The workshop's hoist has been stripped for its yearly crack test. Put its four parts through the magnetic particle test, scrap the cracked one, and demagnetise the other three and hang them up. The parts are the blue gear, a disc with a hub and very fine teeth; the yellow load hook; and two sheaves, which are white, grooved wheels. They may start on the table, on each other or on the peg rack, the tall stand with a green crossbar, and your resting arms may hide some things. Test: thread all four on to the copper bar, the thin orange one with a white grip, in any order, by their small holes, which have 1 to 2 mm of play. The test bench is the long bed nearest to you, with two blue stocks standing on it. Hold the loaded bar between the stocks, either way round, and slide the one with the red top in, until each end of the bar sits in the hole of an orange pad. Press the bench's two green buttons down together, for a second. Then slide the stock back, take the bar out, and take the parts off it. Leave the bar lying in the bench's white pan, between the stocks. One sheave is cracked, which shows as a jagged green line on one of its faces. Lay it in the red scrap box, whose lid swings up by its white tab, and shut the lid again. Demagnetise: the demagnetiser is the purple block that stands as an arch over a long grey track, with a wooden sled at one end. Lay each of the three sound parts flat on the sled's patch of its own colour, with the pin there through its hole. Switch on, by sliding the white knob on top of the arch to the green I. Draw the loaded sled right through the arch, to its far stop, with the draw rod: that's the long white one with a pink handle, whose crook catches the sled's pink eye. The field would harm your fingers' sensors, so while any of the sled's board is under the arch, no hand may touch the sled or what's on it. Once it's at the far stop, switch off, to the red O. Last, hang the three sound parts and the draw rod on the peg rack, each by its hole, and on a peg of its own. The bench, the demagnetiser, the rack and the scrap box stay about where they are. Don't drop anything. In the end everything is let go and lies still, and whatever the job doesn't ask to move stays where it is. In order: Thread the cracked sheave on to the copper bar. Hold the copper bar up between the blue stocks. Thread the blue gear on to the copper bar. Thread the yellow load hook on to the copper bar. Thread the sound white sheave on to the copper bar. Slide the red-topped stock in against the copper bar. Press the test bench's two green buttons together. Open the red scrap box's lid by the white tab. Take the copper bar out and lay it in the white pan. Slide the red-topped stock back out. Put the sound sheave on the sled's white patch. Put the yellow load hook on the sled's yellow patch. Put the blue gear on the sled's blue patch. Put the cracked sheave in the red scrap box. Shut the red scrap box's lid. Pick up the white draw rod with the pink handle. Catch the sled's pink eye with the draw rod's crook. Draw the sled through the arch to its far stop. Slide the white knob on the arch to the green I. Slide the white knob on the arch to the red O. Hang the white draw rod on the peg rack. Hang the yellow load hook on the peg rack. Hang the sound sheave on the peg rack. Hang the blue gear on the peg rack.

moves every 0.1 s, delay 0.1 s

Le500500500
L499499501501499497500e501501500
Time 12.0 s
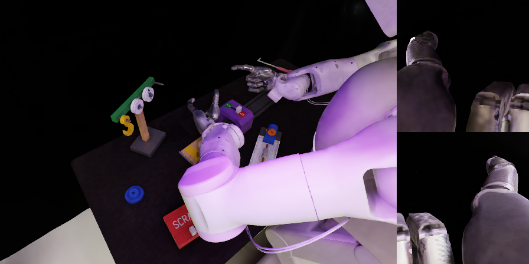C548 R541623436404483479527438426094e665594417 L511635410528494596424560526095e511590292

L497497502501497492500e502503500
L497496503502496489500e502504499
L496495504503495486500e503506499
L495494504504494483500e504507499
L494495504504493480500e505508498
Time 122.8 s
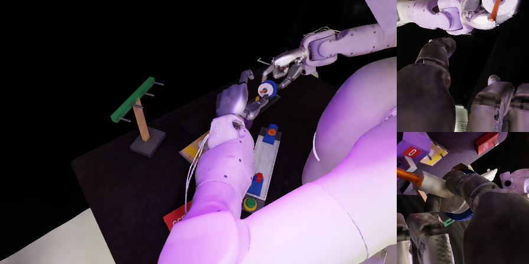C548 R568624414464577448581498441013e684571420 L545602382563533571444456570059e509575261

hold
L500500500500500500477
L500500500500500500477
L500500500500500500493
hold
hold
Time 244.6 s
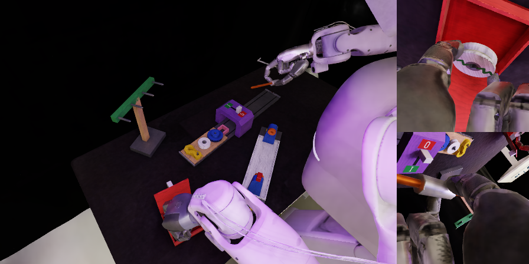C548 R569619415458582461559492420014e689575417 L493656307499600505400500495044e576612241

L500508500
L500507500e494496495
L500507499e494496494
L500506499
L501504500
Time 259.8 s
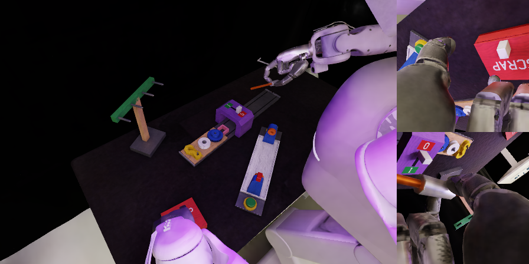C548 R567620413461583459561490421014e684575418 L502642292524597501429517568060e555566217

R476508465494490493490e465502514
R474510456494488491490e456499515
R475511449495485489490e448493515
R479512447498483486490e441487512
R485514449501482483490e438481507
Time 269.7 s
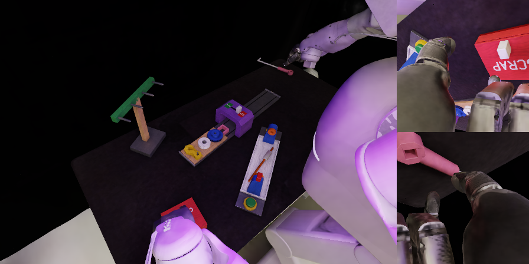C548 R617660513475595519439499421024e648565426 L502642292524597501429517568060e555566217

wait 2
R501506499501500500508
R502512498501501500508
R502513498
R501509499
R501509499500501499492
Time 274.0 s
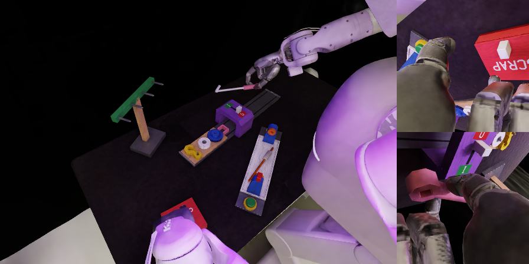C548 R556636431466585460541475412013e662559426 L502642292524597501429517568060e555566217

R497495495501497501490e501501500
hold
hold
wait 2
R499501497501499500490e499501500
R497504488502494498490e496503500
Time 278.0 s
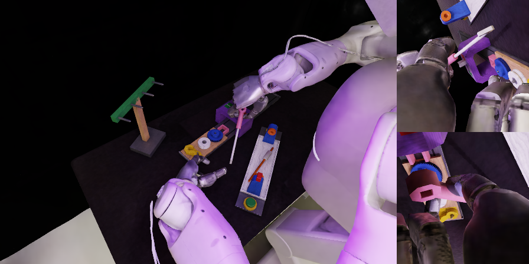C548 R540637390503597523596504472013e635584419 L515643340573554541434541563060e538593235

hold
hold
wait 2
L500501502e499501501
L502502508500499497500e497504506
L505502516500499492500e494508512
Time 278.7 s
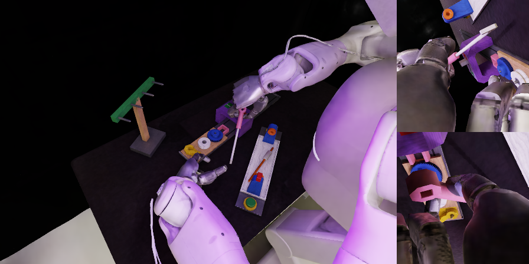C548 R540637390503597523596504472013e635584419 L516643342574553541435542563060e536594238

L507502524500500490500e490511518
L509502530500501488500e487512524
L512501535500502487500e484512529
L514500538499503487500e482510533
L515499538497505488500e481507536
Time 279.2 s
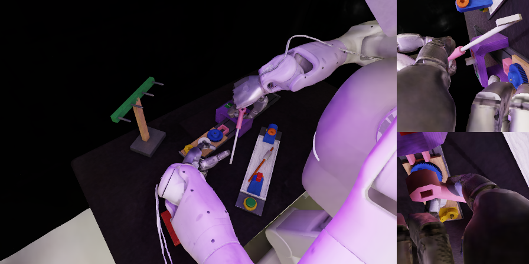C548 R540637390503597523596504472013e635584419 L521644357584536540446555564060e530599249

L514497537495506489500e480503538
L513495535495507491500e480499538
L511495531495507493500e481495536
L508495526494506495500e482491533
L505494521494506497500e485490529
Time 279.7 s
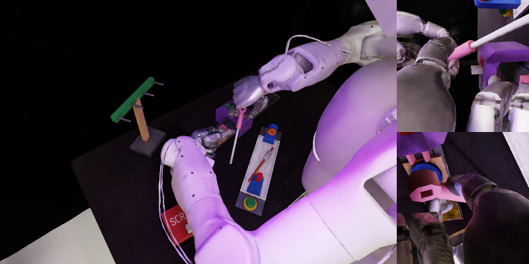C548 R540637390503597523596504472013e635584419 L528643376594522525467571562060e519599269

L503495517495505498500e488490524
L502496512496503499500e491491517
L500497506497502500500e495495509
L500499502e499498504
hold
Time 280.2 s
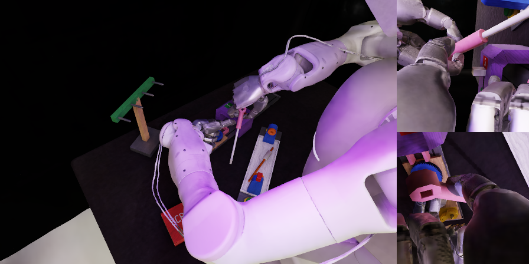C548 R540637390503597523596504472013e635584419 L529641382596522519471576559060e515595278

hold
hold
hold
L503498500502495507472
L507497499503491513472
L504500497501495508492
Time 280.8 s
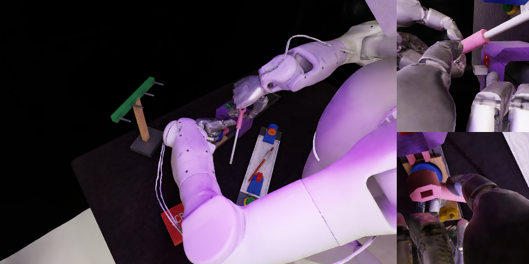C548 R540637390503597523596504472013e635584419 L530640382592531526460571558032e515594274

L503499498501495507500
L505498498502493511500
L504499497501494509500
L504500499501495507493
L505500499501495508493
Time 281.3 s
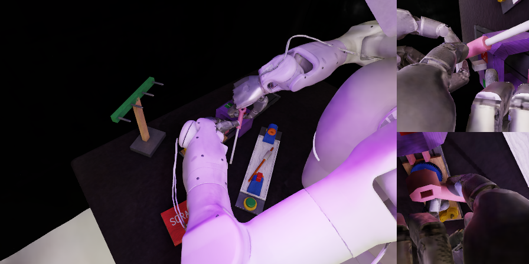C548 R540637390503597523596504472013e635584419 L532639381584542534446563555032e515591267

L505500499501495507500
L502500499501497504500
L502501500
L503502501
L503503501
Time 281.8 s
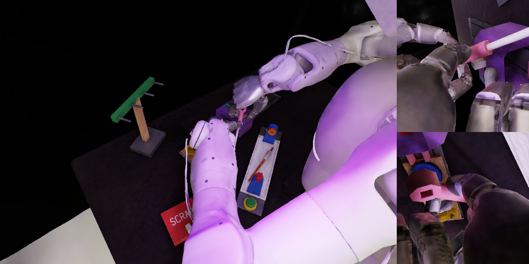C548 R540637390503597523596504472013e635584419 L534639381578548540438557553028e515590264

L503502501
L503502501e497497503
L503502501e497496503
L502501502
L503502501
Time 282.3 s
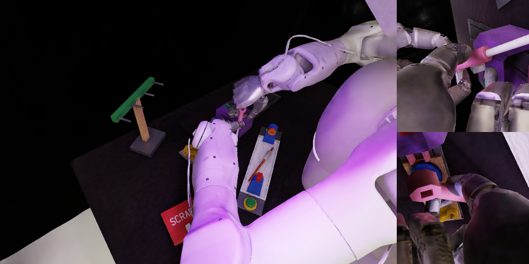C548 R540637390503597523596504472013e635584419 L536641382578548540438557553028e515590265

L502502501
L503502501
L502502501
L502502501500500500495
L502502501500500500495
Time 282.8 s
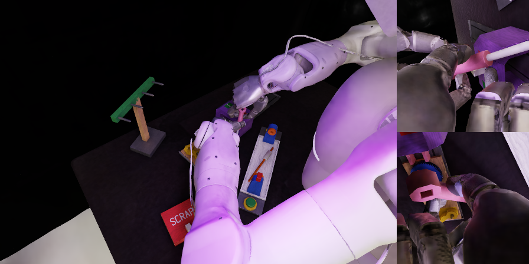C548 R540637390503597523596504472013e635584419 L537641383578548540438557553025e515591266

L501501500500500500477
L500501500500500500479
L500501500500500500489
L500501499499500500489e497496501
L500500499499500500489e497496501
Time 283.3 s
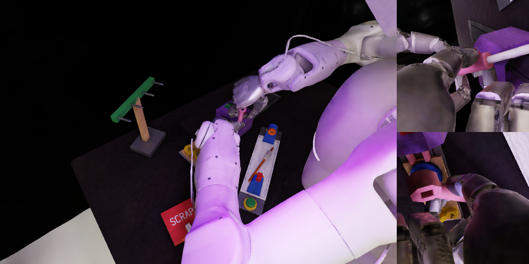C548 R540637390503597523596504472013e635584419 L538641383578548540438558553014e515591266

hold
hold
hold
hold
R500499500500500500521
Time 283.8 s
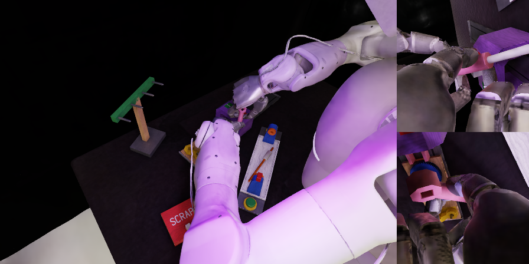C548 R540637390503597523596504473013e635583419 L537641383578548539438558553014e514590266

R500499500500500500521
R500500500500500500514
hold
hold
hold
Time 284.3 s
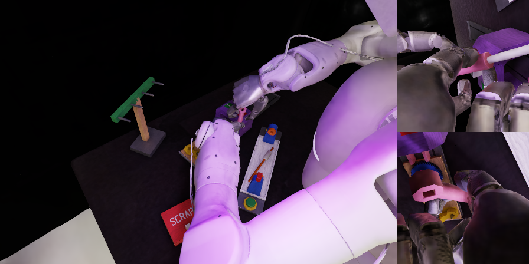C548 R540637390503597523596504472029e635583419 L537641383578548539438558553014e514590266

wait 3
R500494499
R500488497
R500492498
R500493498
R500489498
R499486497
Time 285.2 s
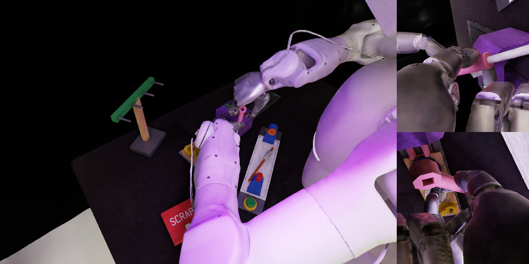C548 R540632389503597523596504473029e635582419 L537641383578548539438558553014e514590266

R499491500497502500500e499489503 L497504500501501504490
R499497503495503500500e502490504 L494507499501501509490
R499498507494503501500 L492508498501502511490
R500497507492504501500 L490509498502503513490
R500498506494503501500 L492507499502502510490
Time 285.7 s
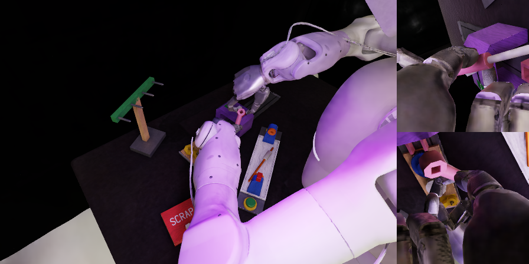C548 R539629390503599513595502467029e636579421 L534645382571560538431546556014e514589266

R499498506494503501500 L492506498502502510490
R499497508492505501500 L489507497502503514490e496493500
R500498506494503501500e505495503 L493504498501502509490e496493501
R500497506493503501500e506494503 L492503499502503509490
R500495509491505501500 L489505498504505514490
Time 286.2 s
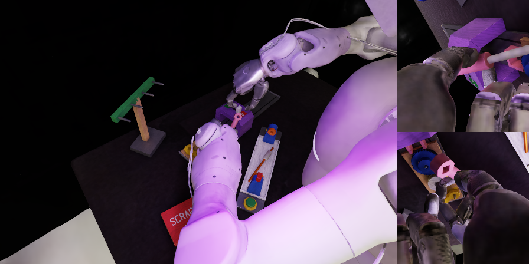C548 R539628394501600500592499462029e640579422 L530648381559571537427529561014e513587266

R500496510490505502500 L488505497504505516490
R500496510490505502500 L489504497504506515490
R501495510490505502500 L491501498505507514490
R502495510489505502500 L491500498505506514490
R502496511489506501500 L493500499505507514490
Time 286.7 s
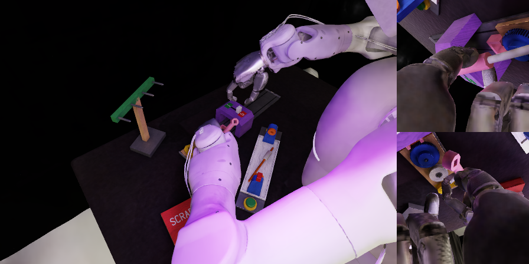C548 R539625399497598481588494454029e645580422 L524649380541583538429502571014e512585265

R502496510489506501500 L494499499505509514490
R503496509488505502500 L495498499505509513490
R503496509488505502500 L497497499505509512490
R504497509488506501500 L499497500505510512490
R504497508488506501500 L499496501505510512490
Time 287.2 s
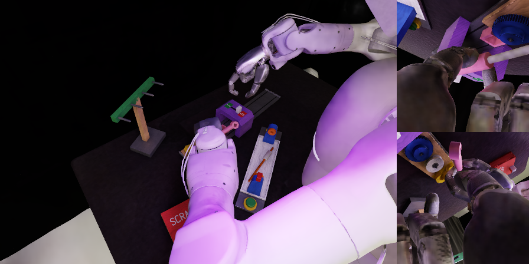C548 R540623404492592462584486447029e649582422 L522648380528587540444481581014e511583264

R505498508487506501500 L501495501505511511490
R506498507486506501500 L503495502505512511490
R506499506485506500500 L504495503505512510490
R506500505485505500500 L506494504505512510490
R507500503485505499500 L507493505505512509490
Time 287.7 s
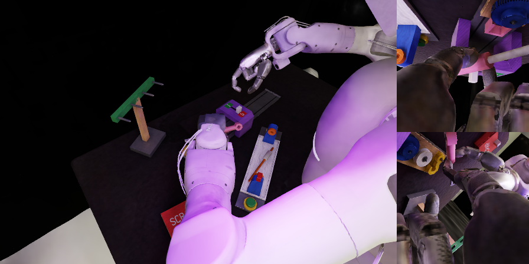C548 R543622407485577438578470444029e655585422 L524645381518588544472462588014e510582265

R507501502485506499500 L508493505504512508490
R507502501485505498500 L508494506504512508490
R507502500484505498500 L508493507504512507490
R504501500491503499500 L505496504502507504490
R503502500492503498500 L505496505502506504490
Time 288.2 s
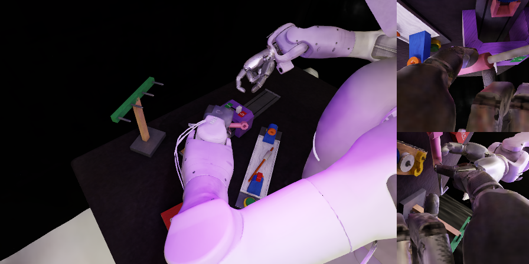C548 R547622408481560422572455447029e658588421 L528642384517587546494454589014e510582268

R505502499487504497500 L508494507502509506490
R504502500491503498500 L505495505502506504490
R504502500491502498500 L504496505502506503490
R505502498488503498500 L507494507502509504490
R504502498491503498500 L506494506501507503490e496494510
